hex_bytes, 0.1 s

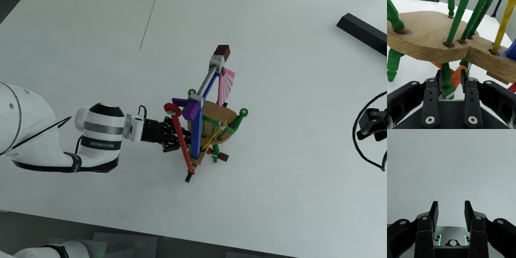R 424 446 210, 0 100 0, 100 0 -9, 39. L -11 667 303, 93 36 -1, 7 -21 -98, 34. Camera 756, 1 89 45, 100 -1 0

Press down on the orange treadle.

8008008008008008008CF8008008008008008009CB
